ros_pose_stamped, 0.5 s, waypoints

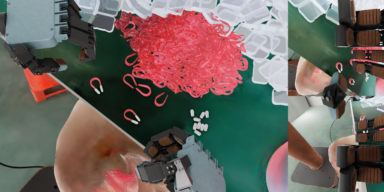R 375 -85 98, -57 62 -54, -71 -4 70, 40, tips -72 -73 108, -79 -122 115, -57 -136 114, -14 -82 62, 5 -92 53. L 453 165 82, 0 -22 -98, 90 -42 9, 31, tips -73 79 104, -73 118 109, -51 131 109, -12 82 61, 8 92 52. Camera 287 -141 756, 27 20 -94, 62 -79 1
right_pose: {position: {x: 0.3755, y: -0.0854, z: 0.0978}, orientation: {x: 0.542, y: -0.691, z: -0.477, w: 0.041}}
right_gripper: {position: 0.0402}
right_thumb: {thumb_x: -0.0720, thumb_y: -0.0728, thumb_z: 0.1081}
right_index: {index_x: -0.0789, index_y: -0.1219, index_z: 0.1153}
right_middle: {middle_x: -0.0573, middle_y: -0.1359, middle_z: 0.1139}
right_ring: {ring_x: -0.0142, ring_y: -0.0817, ring_z: 0.0618}
right_little: {little_x: 0.0054, little_y: -0.0919, little_z: 0.0529}
left_pose: {position: {x: 0.4533, y: 0.1645, z: 0.0823}, orientation: {x: 0.841, y: 0.529, z: -0.060, w: 0.092}}
left_gripper: {position: 0.0309}
left_thumb: {thumb_x: -0.0730, thumb_y: 0.0793, thumb_z: 0.1035}
left_index: {index_x: -0.0731, index_y: 0.1175, index_z: 0.1093}
left_middle: {middle_x: -0.0512, middle_y: 0.1308, middle_z: 0.1094}
left_ring: {ring_x: -0.0121, ring_y: 0.0824, ring_z: 0.0613}
left_little: {little_x: 0.0082, little_y: 0.0916, little_z: 0.0523}

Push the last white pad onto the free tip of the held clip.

finished: true
